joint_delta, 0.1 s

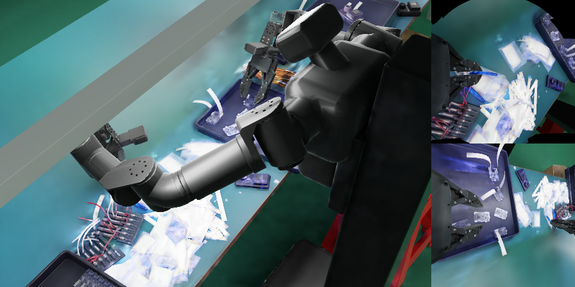R joints -11 -55 16 -122 4 39 81, 386 -208 75, 1 49 -87, 100 -4 0, 53. L joints -59 49 -66 -65 -3 -28 -85, 444 282 18, -23 -30 -93, -80 60 0, 10. Camera -427 951 1253, 45 -55 -70, -77 -64 0

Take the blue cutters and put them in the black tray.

R481510518490509524504501 L498510503466506527492490
